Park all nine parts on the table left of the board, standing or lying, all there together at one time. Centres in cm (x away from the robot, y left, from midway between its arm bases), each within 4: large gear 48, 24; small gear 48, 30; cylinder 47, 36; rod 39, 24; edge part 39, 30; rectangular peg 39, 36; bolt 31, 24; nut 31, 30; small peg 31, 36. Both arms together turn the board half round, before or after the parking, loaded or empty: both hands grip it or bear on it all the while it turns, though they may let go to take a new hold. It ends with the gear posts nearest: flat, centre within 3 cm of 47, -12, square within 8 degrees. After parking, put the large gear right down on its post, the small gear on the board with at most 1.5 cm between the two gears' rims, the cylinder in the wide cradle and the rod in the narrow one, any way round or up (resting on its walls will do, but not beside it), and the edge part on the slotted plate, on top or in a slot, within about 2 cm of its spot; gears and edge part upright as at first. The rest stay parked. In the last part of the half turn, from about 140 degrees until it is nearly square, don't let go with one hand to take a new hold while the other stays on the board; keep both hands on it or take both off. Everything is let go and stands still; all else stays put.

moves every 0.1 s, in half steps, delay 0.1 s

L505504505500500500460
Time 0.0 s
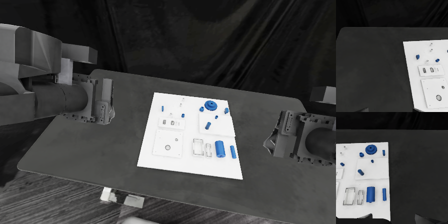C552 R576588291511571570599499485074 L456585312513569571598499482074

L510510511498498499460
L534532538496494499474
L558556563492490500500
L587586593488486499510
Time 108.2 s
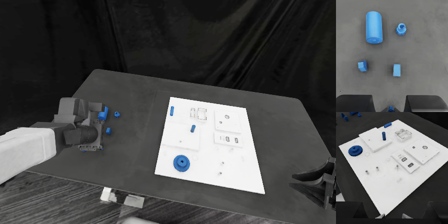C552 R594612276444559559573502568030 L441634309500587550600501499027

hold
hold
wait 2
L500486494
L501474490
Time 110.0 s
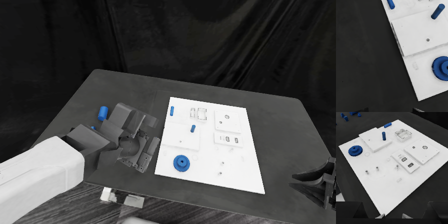C552 R594612276444559559573502568030 L486624293527588540584499446074

L681502512514544493500
L672506507512544495500
L628506508509532496500
L588504510509522496500
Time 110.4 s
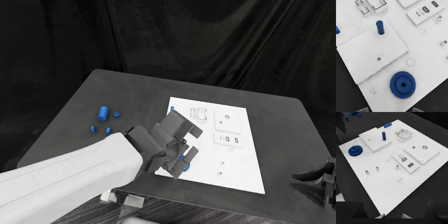C552 R594612276444559559573502568030 L513625293538585536568500427074

L549504509505512497500
L531504508502506499500
L525506507
L523506506
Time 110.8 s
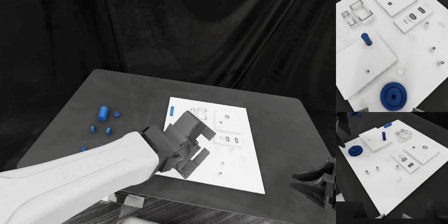C552 R594612276444559559573502568030 L515624294539584536567501426074

L522508504
L522508504
L520508501
L515502500
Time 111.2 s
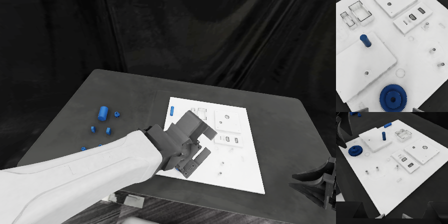C552 R594612276444559559573502568030 L516625294539585536566501425074

L510498503
L505496503
L503498503
hold
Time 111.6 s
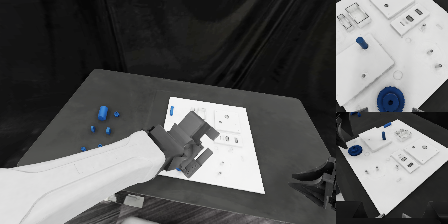C552 R594612276444559559573502568030 L517625294540584536566501425074

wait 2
L503508503500500500500
L507514506
L508532508499500502500
L508548508497500503500
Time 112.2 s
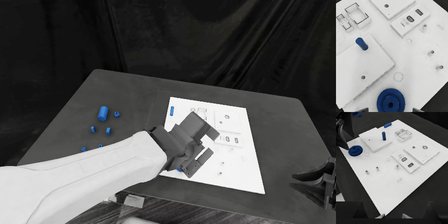C552 R594612276444559559573502568030 L518627295540584536566501425074

L507550506497500505500
L505546505
L500532500497500503500
L497524497
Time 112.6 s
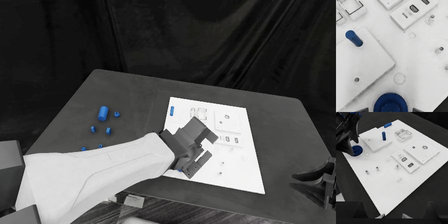C552 R594612276444559559573502568030 L519635296538586534566501425074

L495514497
L493512494
L490514491
L488514491497500505500
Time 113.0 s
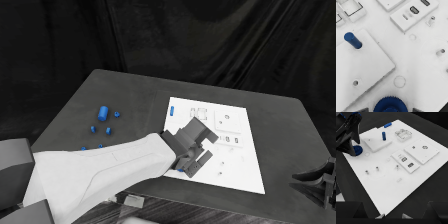C552 R594612276444559559573502568030 L520635297539585535566501425074

L488514491497500505500
L486514490497500505500
L488514491497500505500
L488512491497500505500
L488512491
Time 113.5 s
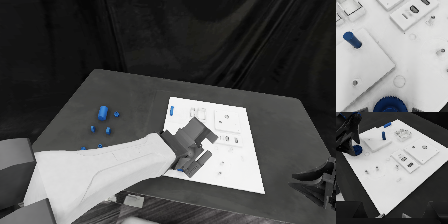C552 R594612276444559559573502568030 L520635296538586534566501425074

L490508491
L493506494
L497502497
hold
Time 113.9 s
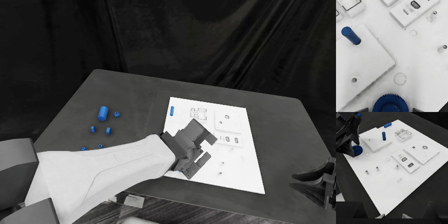C552 R594612276444559559573502568030 L519636295537586534566501424074

hold
hold
hold
hold
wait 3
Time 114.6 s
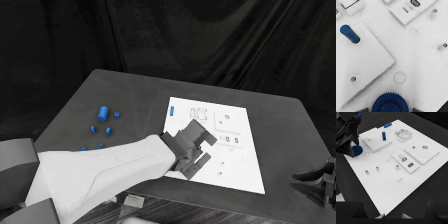C552 R594612276444559559573502568030 L518637295537587533566501424074

hold
L501498502500500500460
L501498502500500500460
L501498502501500498460
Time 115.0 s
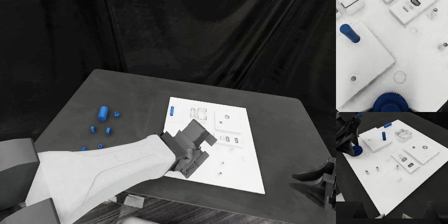C552 R594612276444559559573502568030 L518637295536587533566501425058

L501498502501500498460
L501498502501500498460
L501498502501500498460
L498486499
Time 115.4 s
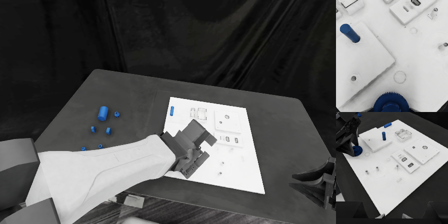C552 R594612276444559559573502568030 L518637295536587533566501424058

L495474497
L485440488
L472406480
L457396499502494499490
L451400529506486493490
L427428576506474493490
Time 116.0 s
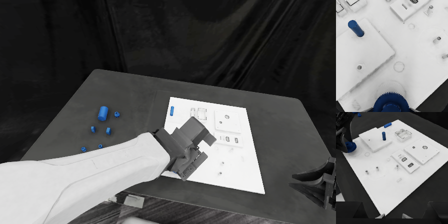C552 R594612276444559559573502568030 L514628293535588532566501425058

L397458610503462497490
L380470630503456497490
L382474637503456497490
L390480639503456495490
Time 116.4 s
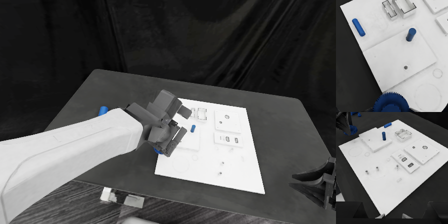C552 R594612276444559559573502568030 L494623312525588541583502444058

L391488635501458496490
L388492630501458496490
L388490630501458496490
L405500610501464496490
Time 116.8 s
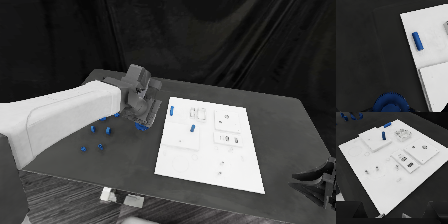C552 R594612276444559559573502568030 L475624335514587546594502466058

L421510591501468496490
L454536550499480498490
L475556525499486498490
L491560512501490498490
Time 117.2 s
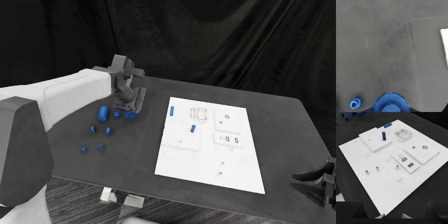C552 R594612276444559559573502568030 L466630345509588546597502477058

L496558515505492497490
L495544517507492496490
L497530520509494496490
L497514520511494497490
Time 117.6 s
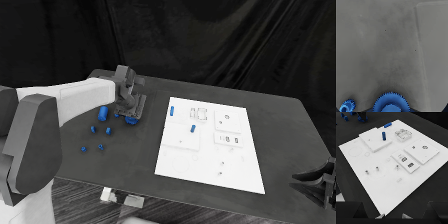C552 R594612276444559559573502568030 L465637344509589544597502477058

L496504522511494497490
L497502520509494496490
L496502515507494498490
L496502514507494498490
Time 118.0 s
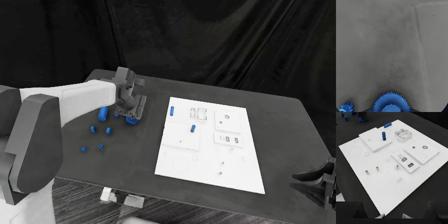C552 R594612276444559559573502568030 L466637345509588546597502477058

L495502513507494498490
L495502511505494497490
L494502507502494499490
L495500505
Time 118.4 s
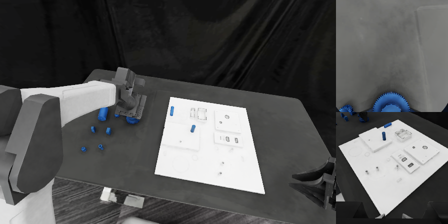C552 R594612276444559559573502568030 L466638346510587548598501479058

L495502503
hold
hold
hold
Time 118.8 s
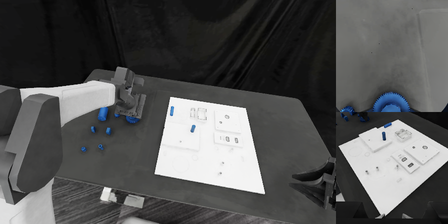C552 R594612276444559559573502568030 L466638347509587549598501480058

hold
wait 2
L499500498500500500516
L499500498500500500516
L499500498500500500515
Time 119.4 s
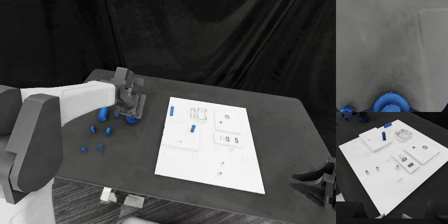C552 R594612276444559559573502568030 L465638346509587548598501480074

hold
L499496502
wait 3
L501484498
L500472494
L498436483
L495398472
L510388476
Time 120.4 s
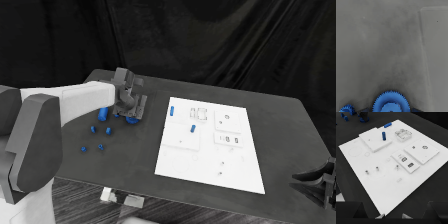C552 R594612276444559559573502568030 L465635344509588547598501480073

L528390489509498498500
L579420512516496496500
L623450521518494494500
L668468529521494491467
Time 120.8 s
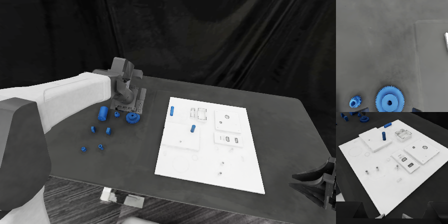C552 R594612276444559559573502568030 L475625346509584553598501482066

L689480545525492490467
L676494554525486490480
L659498556525482490500
L614490546523484491500
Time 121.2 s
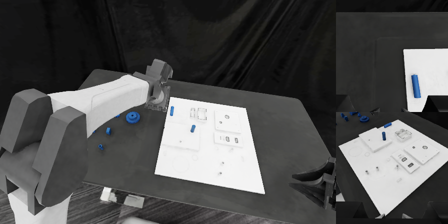C552 R594612276444559559573502568030 L503627351510579561599500484040

L579482539519486490500
L541476525514490493500
L523476523512492495500
L515480514507496496500
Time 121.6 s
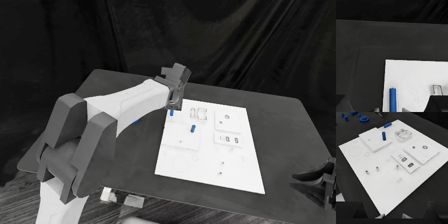C552 R594612276444559559573502568030 L508627354509575565599499488039

L517484513505498497500
L518484511505500497500
L518484509
L511490505
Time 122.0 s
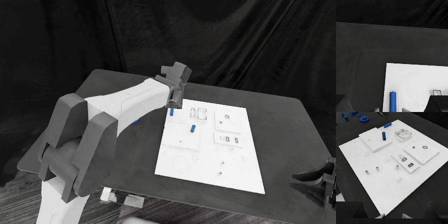C552 R594612276444559559573502568030 L509625355509574567599498489039

L508496500
L507500498
L505504495
L503504495
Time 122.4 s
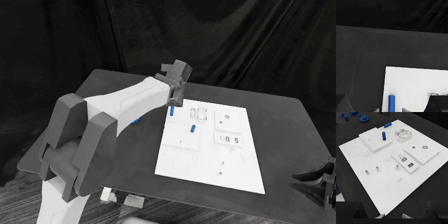C552 R594612276444559559573502568030 L510625356509573567599497490039

L503504495
hold
hold
hold
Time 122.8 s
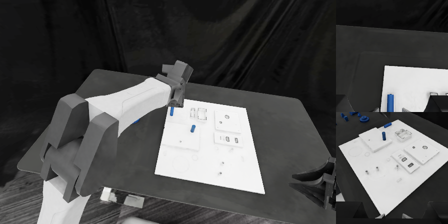C552 R594612276444559559573502568030 L510625356509573567599497489039

hold
L501506502502500501500
L504512509
L503532511
L504550516501500504500
L504552516
L504548516
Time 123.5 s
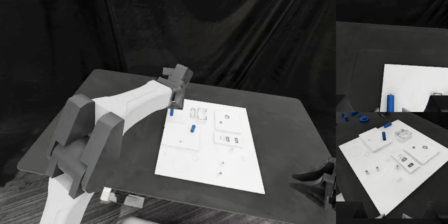C552 R594612276444559559573502568030 L510632356507575566599500490039

L503530513504500501500
L502516509504500501500
L502508507
L502504507
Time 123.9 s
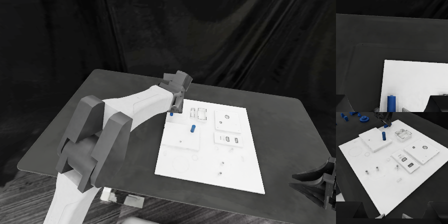C552 R594612276444559559573502568030 L510636356506576565600501490039

L502504507
L502502507
L502500507
L502502507
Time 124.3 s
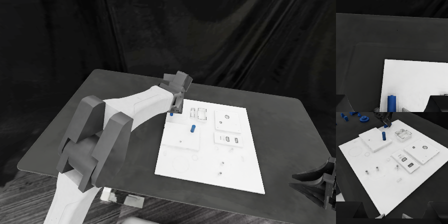C552 R594612276444559559573502568030 L510636357506576565600501490039

L502502507
L501504502
L500504500
L499504498
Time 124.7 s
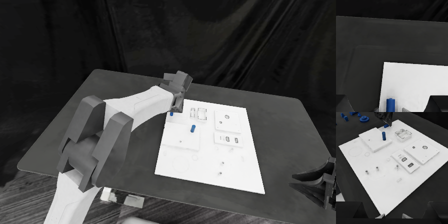C552 R594612276444559559573502568030 L511636358507574567600500490039

L497506497
L497506497
L497506495
L497506495
L497506495
L499506496
L499504496
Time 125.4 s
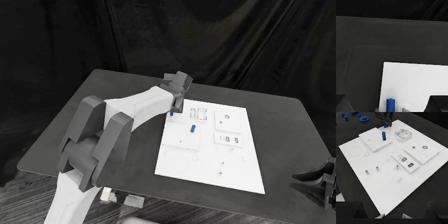C552 R594612276444559559573502568030 L510636357506575566599501490039

hold
hold
hold
hold
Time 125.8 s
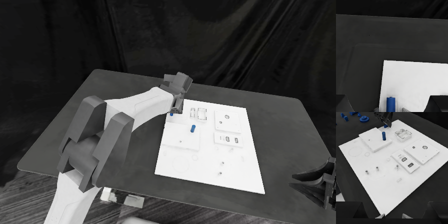C552 R594612276444559559573502568030 L510637357506575566599501490039

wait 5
L500498500500500500461
L499498502500500500461
L502498501500500500475
L502498501500500500488
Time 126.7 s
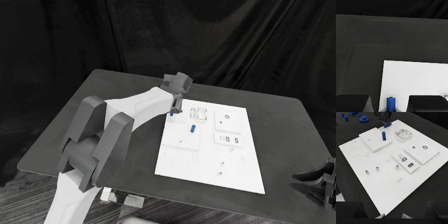C552 R594612276444559559573502568030 L510637357506575566599501490012

L502498501500500500488
L502498501500500500488
L500484500
L499470496
L492430490
L486390482
L465378466
L447368459505502497490
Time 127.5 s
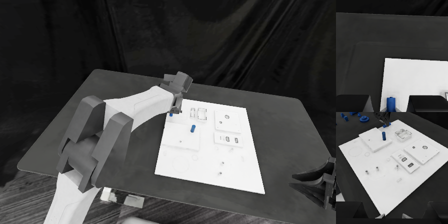C552 R594612276444559559573502568030 L509634354504577564599503490012

L406388440507506496490
L371426423503508497490
L345458421503508497490
L341468430506508493490
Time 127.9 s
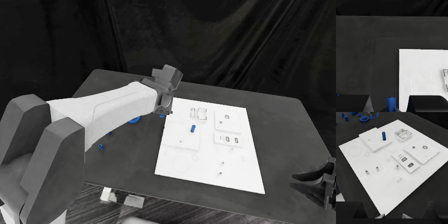C552 R594612276444559559573502568030 L491624340504578562599505488012

L354462433510512492490
L368452437515516489490
L400466455518518488490
L424488468517518490490
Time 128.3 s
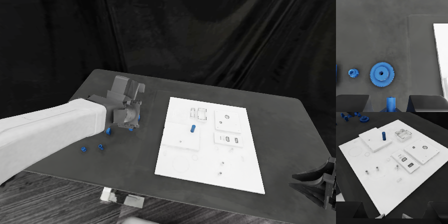C552 R594612276444559559573502568030 L463624325505579562599504487012

L464528489515516491490
L490558497510514492490
L506558510510512492490
L508552519512508493490
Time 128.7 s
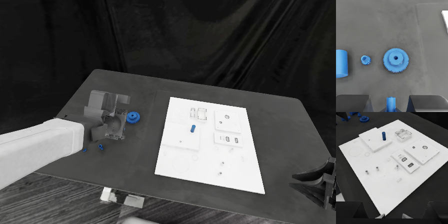C552 R594612276444559559573502568030 L459634322508578561598503483012

L505532522512504493490
L503512521512502493490
L503498521510502492490
L503498521510502492490
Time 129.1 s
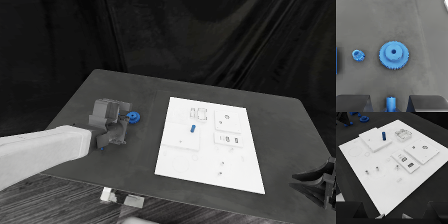C552 R594612276444559559573502568030 L459639322509578562598503481012

L503498521510502492490
L503498521510502492490
L503498521510502492490
L503498521510500492490
L503498521510500492490
L503498521510500492490
L503498521510500492490
L503498521510500492490
L503498521510500492490
L503498521510500492490
L503498519510500494490
L503498521510500492490
L503498521510500492490
L503498521510500492516
L503498519510500492516
L503498521510500492515
L507498514508502492500
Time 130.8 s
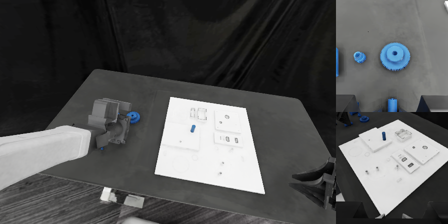C552 R594612276444559559573502568030 L459638323509576564598504481028

L506498508504502493500
L503498503
hold
hold
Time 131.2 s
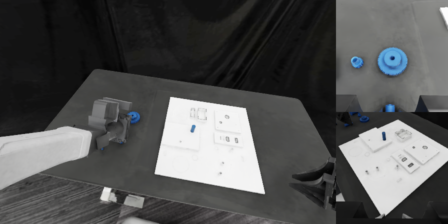C552 R594612276444559559573502568030 L460638325512575566598502480027

L496488493
L495476488
L494440474
L492402461
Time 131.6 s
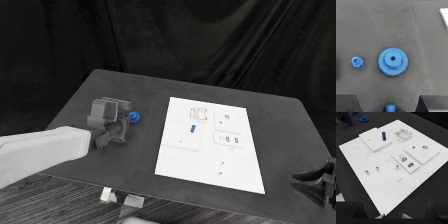C552 R594612276444559559573502568030 L460638324513575565598501480027

L508396463499502502500
L526410472498506501500
L576446487491516504500
L620470492486524507500
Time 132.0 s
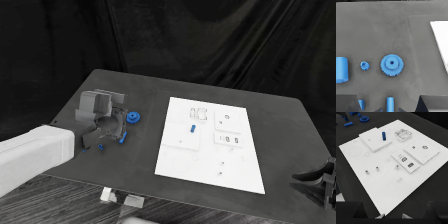C552 R594612276444559559573502568030 L463624322515573567597501477027

L657478499485532509514
L666486504485532511514
L662488505484532512506
L660484506486530513500
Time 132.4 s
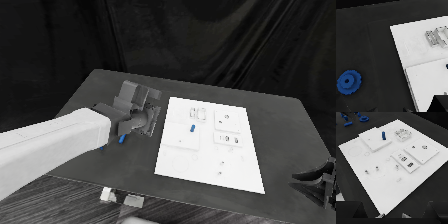C552 R594612276444559559573502568030 L492622324529576557589499455040

L657482508486532515500
L658482506486532515500
L633488497488530515500
L608494489488526515500
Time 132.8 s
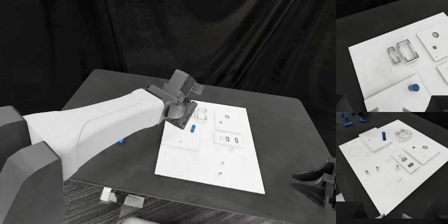C552 R594612276444559559573502568030 L522619330538578550580499440040

L557500478487520517500
L525502475488514515500
L499504473490508514500
L492502475493506513500
